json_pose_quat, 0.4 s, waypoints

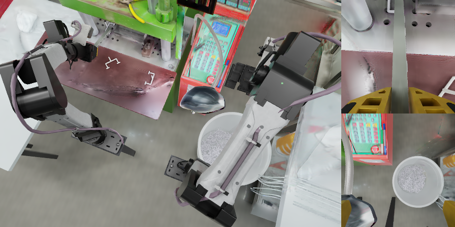R 278 -243 306, 47 -1 -88, 1 -100 2, 94. L 323 374 64, 62 1 -79, 5 -100 3, 15. Camera -20 -116 827, 25 10 -96, 36 -93 0
{"right": {"position": [0.278, -0.243, 0.306], "rotation": [0.006, 0.971, 0.008, 0.240], "gripper": 0.094}, "left": {"position": [0.323, 0.374, 0.064], "rotation": [0.006, 0.945, 0.029, 0.327], "gripper": 0.015}}

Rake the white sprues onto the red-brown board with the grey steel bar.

{"right": {"position": [0.278, -0.243, 0.307]}, "left": {"position": [0.269, 0.375, 0.084], "rotation": [-0.007, 0.969, 0.027, 0.246], "gripper": 0.000}}
